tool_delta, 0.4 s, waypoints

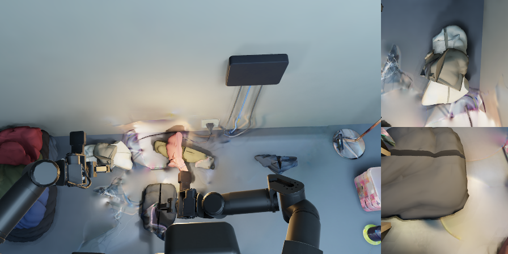R -86 1305 218, -43 90 6, 90 43 -2, 78. L -363 1128 327, -2 97 26, 100 0 9, 107. Camera 1328, 0 91 41, 100 0 0

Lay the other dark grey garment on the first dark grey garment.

R499499501501501500486 L500500500500500500500
